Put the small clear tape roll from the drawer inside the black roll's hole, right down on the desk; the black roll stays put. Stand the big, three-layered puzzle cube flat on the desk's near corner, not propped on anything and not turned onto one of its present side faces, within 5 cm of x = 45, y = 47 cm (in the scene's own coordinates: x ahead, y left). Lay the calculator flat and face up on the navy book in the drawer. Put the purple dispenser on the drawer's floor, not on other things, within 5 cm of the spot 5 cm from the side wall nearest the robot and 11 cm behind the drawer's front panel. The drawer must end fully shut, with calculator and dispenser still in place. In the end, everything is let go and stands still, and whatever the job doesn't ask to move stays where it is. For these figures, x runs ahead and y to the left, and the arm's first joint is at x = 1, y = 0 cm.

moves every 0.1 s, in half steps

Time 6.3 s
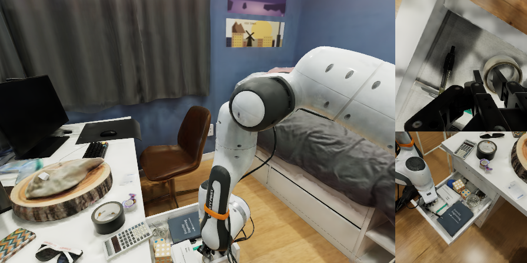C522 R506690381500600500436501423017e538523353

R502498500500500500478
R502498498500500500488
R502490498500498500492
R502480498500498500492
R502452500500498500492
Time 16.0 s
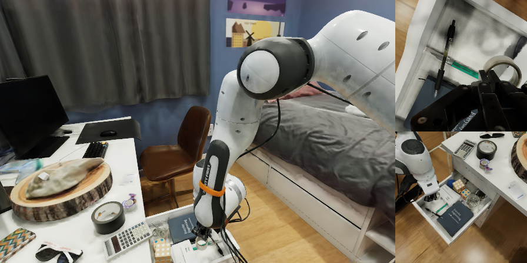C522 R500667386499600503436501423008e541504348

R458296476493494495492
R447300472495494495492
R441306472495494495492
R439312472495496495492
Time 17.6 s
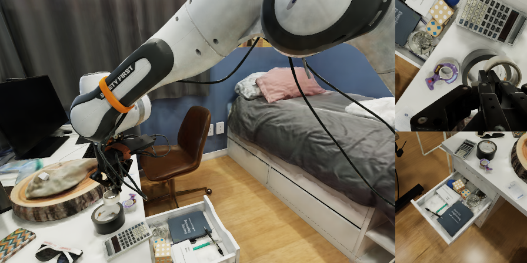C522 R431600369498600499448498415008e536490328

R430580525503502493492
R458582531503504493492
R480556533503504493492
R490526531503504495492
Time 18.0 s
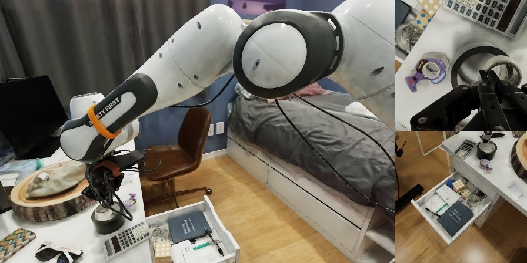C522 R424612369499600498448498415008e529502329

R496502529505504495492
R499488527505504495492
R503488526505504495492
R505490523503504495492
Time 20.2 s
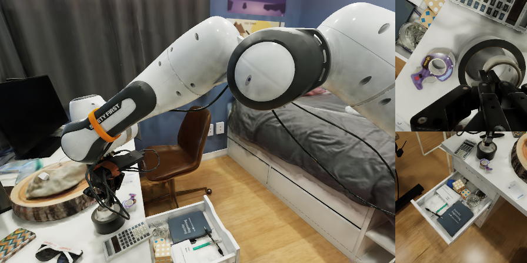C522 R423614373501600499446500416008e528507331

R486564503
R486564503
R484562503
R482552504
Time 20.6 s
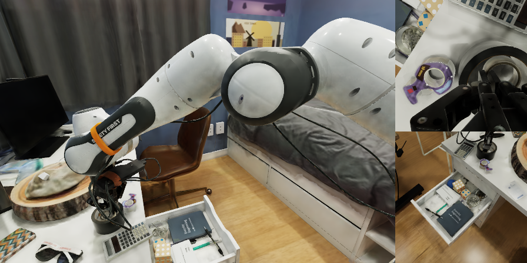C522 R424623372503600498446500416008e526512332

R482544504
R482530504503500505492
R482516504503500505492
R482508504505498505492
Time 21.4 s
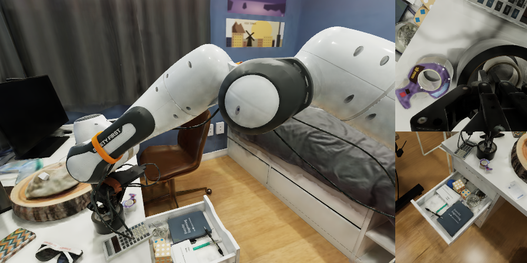C522 R422627373501600499447500415008e525515332

R493506504
R496504503
R499504504
R499504504
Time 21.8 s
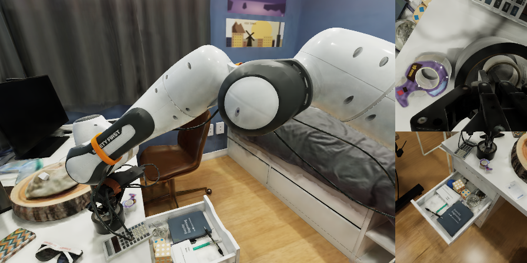C522 R421627373501600500447500415008e525516332

R501504504
R500504502
R500504502
R500504502
R502504502
R502504502
R502504502
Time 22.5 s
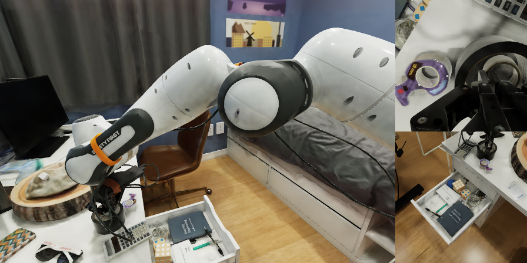C522 R421627373500600501447501415008e525516331

R502504502498502500514
R502504502498502500508
R502494502498502500508
R500480498
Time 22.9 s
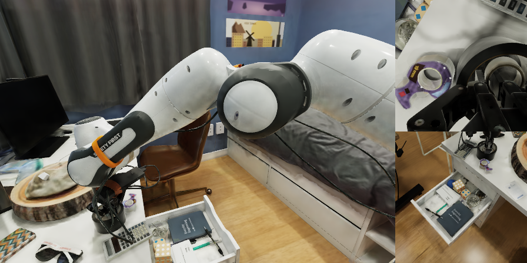C522 R422628374500600501446501416015e525517331

R499448494
R498422492
R504390489
R511364485
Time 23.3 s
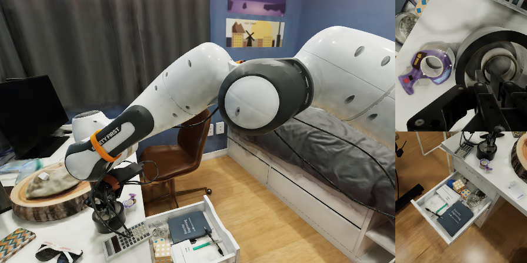C522 R419622375498600502446501416015e525514331

R533370473495480495500
R553384458494460493500
R578418443494430491500
R598442430494410491500
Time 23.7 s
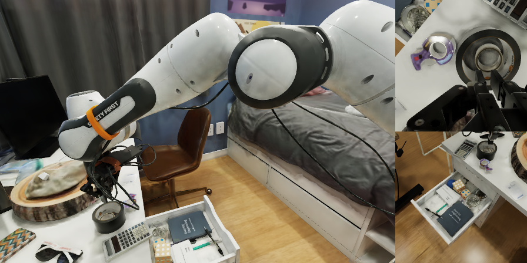C522 R421609373498600502464501407015e529504330

R611460426494396491500
R617466424497390495500
R617470424497386496500
R615472425498386498500
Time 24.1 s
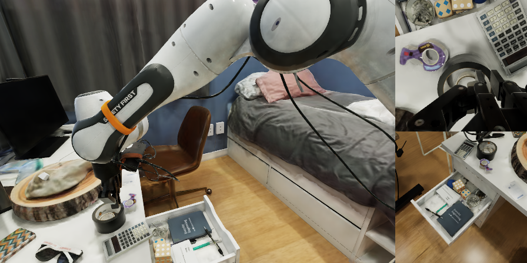C522 R433609366500600501515501401015e535493331

R606486431498398498500
R597500437500412498500
R578522451500440498500
R559538461500462500500
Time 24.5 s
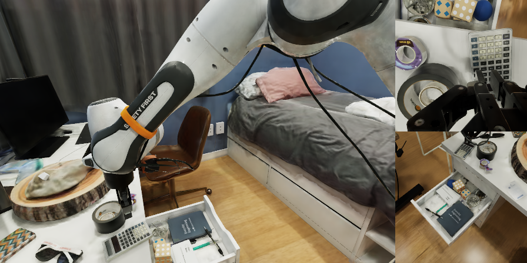C522 R443614360500600500551500414015e540487332

R541522471500478500500
R526502478500486500500
R517486484500490500500
R512478487500490500500
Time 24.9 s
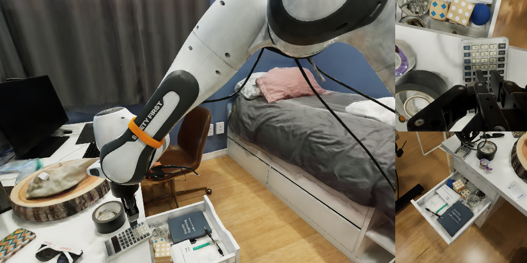C522 R446618358501600500554500416015e540487332

R510478488500490500500
R510478488500492500500
R512478487500494500500
R512480489
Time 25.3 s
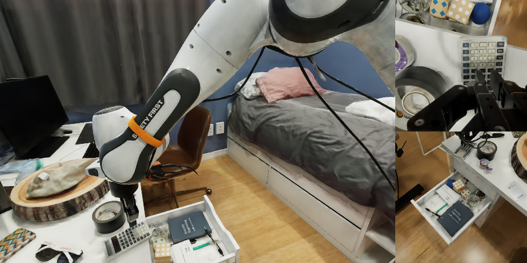C522 R446617357500600500557500418015e541486332

R513484493
R510492498
R506498499
hold
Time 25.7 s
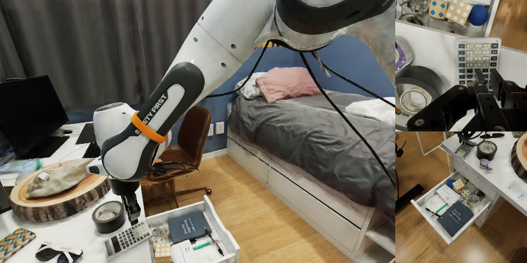C522 R447615357500600500557500418015e542484331

R500504500
R498504500
R496502501
R496502501
R496502501
R496502501
R496502501
R496502501
R496508503500500500540
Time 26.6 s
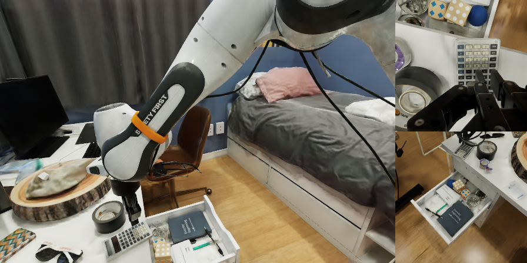C522 R447615357501600500557500418017e542484331

R496516503500500500540
R495532505500500500540
R495546507500500500540
R493558508500500502540
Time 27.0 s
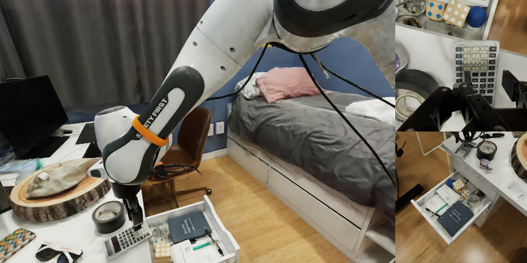C522 R448618356502600500558499418048e542485332

R490564510500500502540
R488564511500502502535
R486562509501502504526
R484554510503502504517
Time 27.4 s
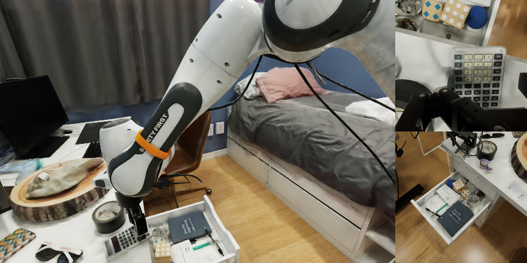C522 R449627356502600499558498419083e539490334

R484548510503502504508
R483534508
R483522508
R483512508
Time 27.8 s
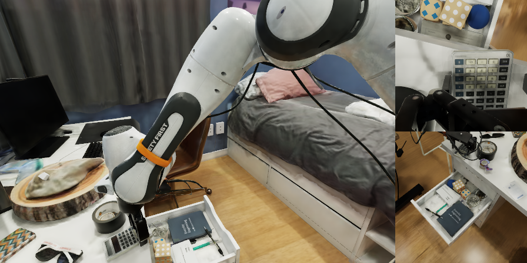C522 R449631357501600498558498419088e538492335

R485508507
R485508507
R489508504
R492508502
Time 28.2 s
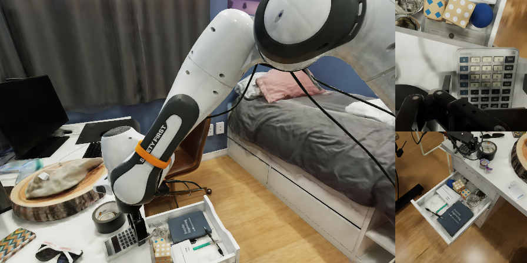C522 R447631357500600500558500418088e537493335

R496506501
hold
hold
hold
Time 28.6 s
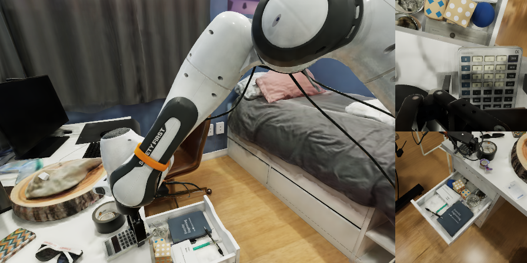C522 R447632357500600500557500418088e536494334

hold
hold
hold
R502498500500500500460
R502498500500500500460
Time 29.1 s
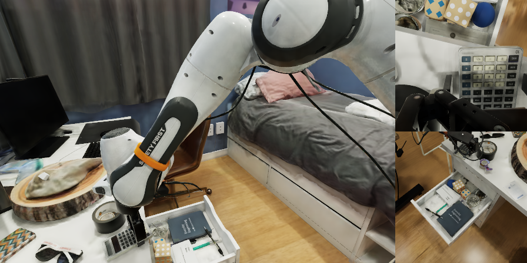C522 R447632357500600500557500418081e536494334

R502498500500500500460
R502498500500500500460
R502490500500500498460
R502482500500500498460
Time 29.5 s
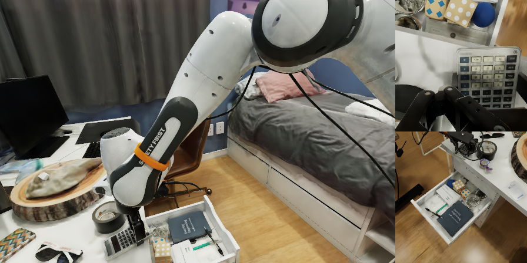C522 R447632358500600500557500418071e537493334

R502456500500500498460
R502432500
R509396506
R520368510
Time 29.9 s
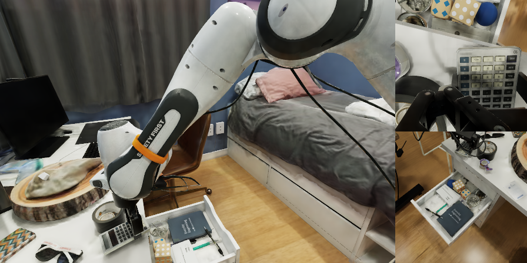C522 R445625359499600502557502418071e539490334

R551374547497504496490
R580390579495508497490
R609434610493510497490
R624472625491510498490
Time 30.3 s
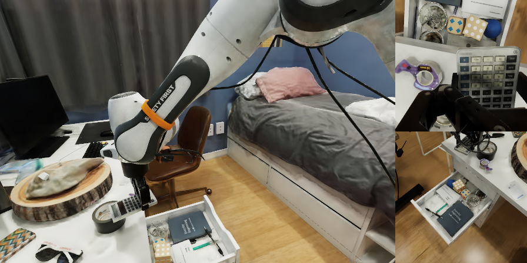C522 R452610374499600504553503415071e546483335

R627512627491510498490
R620538622491510498490
R601566610494512499490
R583588601494512501490
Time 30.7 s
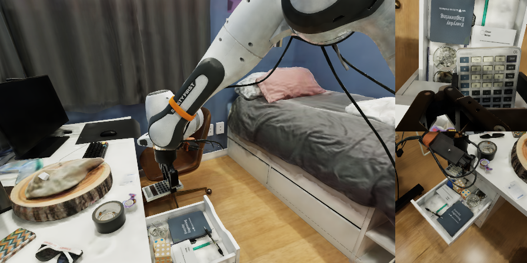C522 R472616396502600503546501411071e552483343

R565618586495512503490
R554638581495510505490
R543652579495510505490
R537658580495510505490
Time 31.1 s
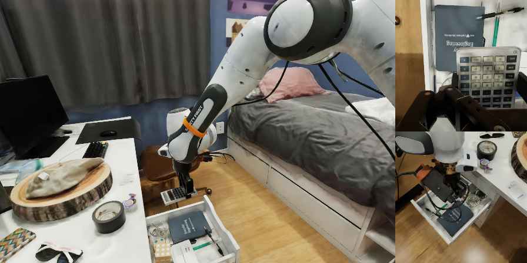C522 R483635409502600502539501408071e552494352

R528656576495510505490
R521652571497510505490
R510640557497506505490
R501630545497504505490
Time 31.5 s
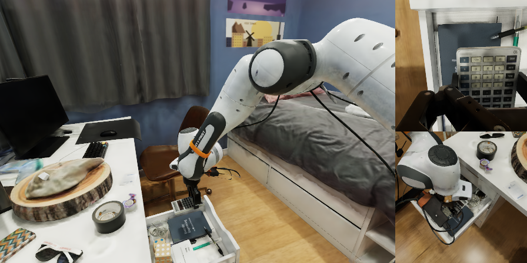C522 R490657418503600501534500406071e550511360

R492622532
R486618523
R485610517
R485602515
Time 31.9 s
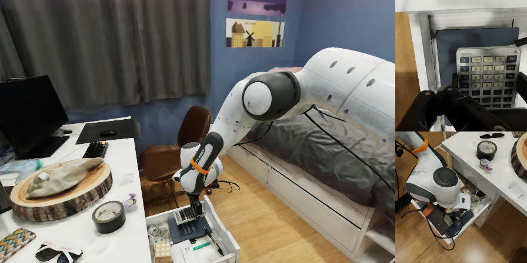C522 R491674419502600500533499406071e548525363

R484582513
R484564513
R486548513
R486538511
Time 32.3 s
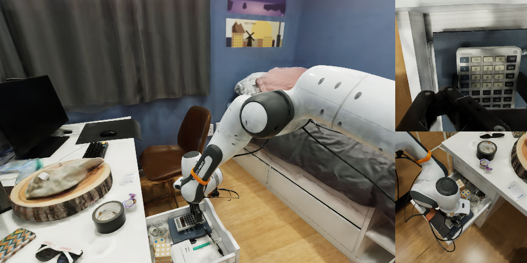C522 R490684420502600500533499406071e548535363

R488526509
R489516506
R491508506
R491504506
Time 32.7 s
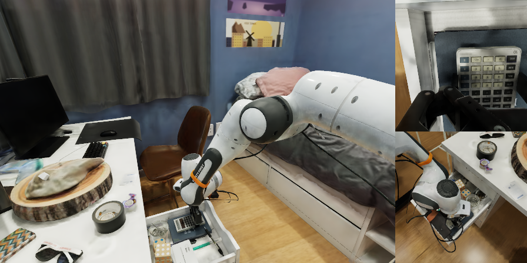C522 R490686421501600500533500406071e548538363

R493504504
R494504501
R496504501
R498504500
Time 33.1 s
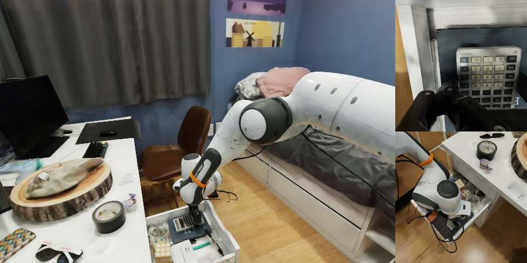C522 R489686421500600500534500406071e547539363

hold
hold
hold
hold
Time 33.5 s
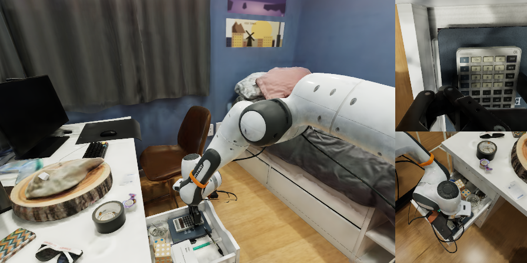C522 R489687421500600500534500406071e547539363

hold
R502498498500500498514
R502498498500500498509
R502490498500500498509
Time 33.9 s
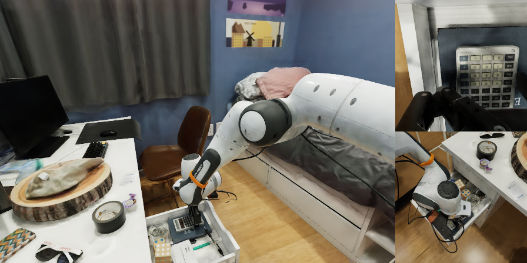C522 R489686421500600500534500406078e547539363

R502482498
R504458497
R505432497
R503396487
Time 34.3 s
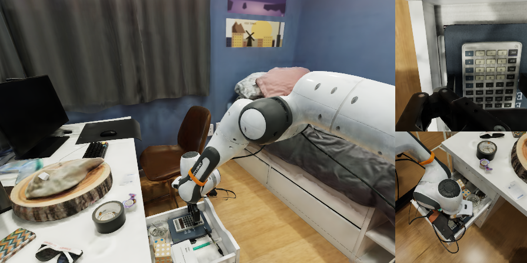C522 R487683423500600501534501406080e547536363

R504368471
R490364422493508508500
R478368376490516519500
R465392334487522527500
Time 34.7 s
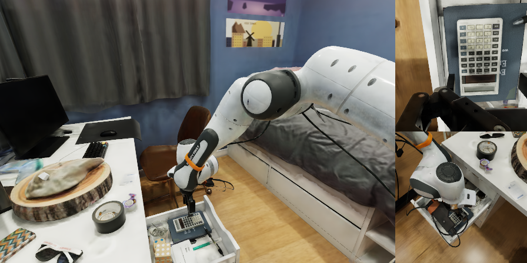C522 R481666417494600500531501405080e547522361

R462412312486526532500
R464426309486526532500
R467432315488526531500
R469454341492524528500
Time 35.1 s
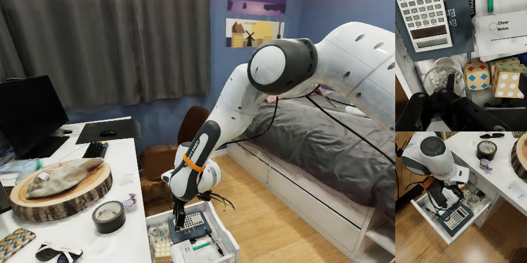C522 R471659391478597495520499402080e548510359

R472472365493522524500
R478502406495516517500
R481526441498510511500
R488522470499506506500
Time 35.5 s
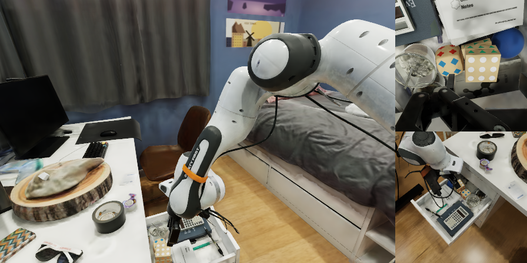C522 R467660377471596493514497401080e547509357

R491514486499506506500
R489504496501504506500
R488496501501504506500
R489492498501504506500
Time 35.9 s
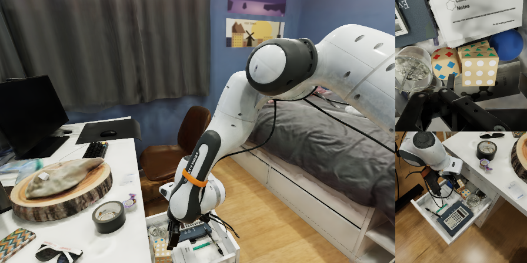C522 R467662377471595493514497401080e546511357

R491492498501504504500
R493494495
R494496493
R498498492
